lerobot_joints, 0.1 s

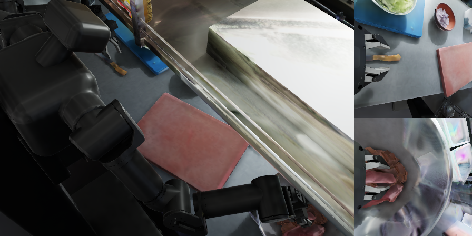R joints -15 -30 -29 -75 -27 65 -10, 456 -645 73, 47 -37 -80, -61 -79 1, 49. L joints 12 67 -5 -98 4 5 -69, 346 394 104, 5 -46 -89, -100 -9 -1, 52. Camera -113 -656 1171, 36 45 -82, 78 -62 0
{"right_j1.pos": -15.2, "right_j2.pos": -30.0, "right_j3.pos": -29.3, "right_j4.pos": -75.3, "right_j5.pos": -27.2, "right_j6.pos": 65.5, "right_j7.pos": -10.1, "right_grip.pos": 46, "left_j1.pos": 12.2, "left_j2.pos": 67.3, "left_j3.pos": -4.8, "left_j4.pos": -97.5, "left_j5.pos": 4.5, "left_j6.pos": 4.9, "left_j7.pos": -69.1, "left_grip.pos": 49}

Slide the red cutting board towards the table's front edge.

{"right_j1.pos": -15.2, "right_j2.pos": -29.9, "right_j3.pos": -29.2, "right_j4.pos": -75.5, "right_j5.pos": -27.1, "right_j6.pos": 65.8, "right_j7.pos": -10.3, "right_grip.pos": 47, "left_j1.pos": 12.2, "left_j2.pos": 67.3, "left_j3.pos": -4.8, "left_j4.pos": -97.5, "left_j5.pos": 4.5, "left_j6.pos": 4.9, "left_j7.pos": -69.1, "left_grip.pos": 49}
